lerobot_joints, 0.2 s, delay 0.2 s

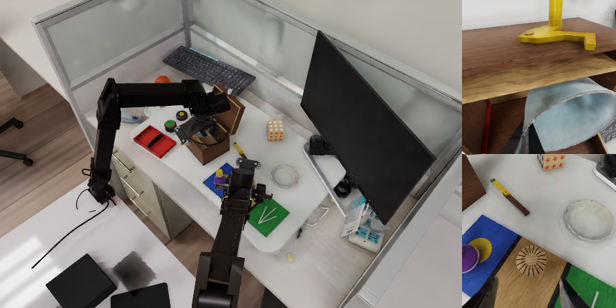R joints 35 75 44 -7 4 2, 321 -93 96, 66 39 -64, 51 -86 -1, 55. L joints -26 108 97 -68 -19 164, 385 164 95, 25 20 -95, 14 96 24, 4. Camera -150 -491 1063, 43 43 -79, 71 -70 0
{"right_j1.pos": 34.7, "right_j2.pos": 75.2, "right_j3.pos": 44.1, "right_j4.pos": -6.9, "right_j5.pos": 4.1, "right_j6.pos": 1.8, "right_grip.pos": 63, "left_j1.pos": -26.4, "left_j2.pos": 108.4, "left_j3.pos": 97.1, "left_j4.pos": -67.6, "left_j5.pos": -18.8, "left_j6.pos": 164.4, "left_grip.pos": 5}

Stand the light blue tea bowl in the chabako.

{"right_j1.pos": 34.7, "right_j2.pos": 75.2, "right_j3.pos": 44.1, "right_j4.pos": -6.9, "right_j5.pos": 4.1, "right_j6.pos": 1.8, "right_grip.pos": 63, "left_j1.pos": -26.4, "left_j2.pos": 108.4, "left_j3.pos": 93.0, "left_j4.pos": -62.4, "left_j5.pos": -18.4, "left_j6.pos": 164.1, "left_grip.pos": 0}
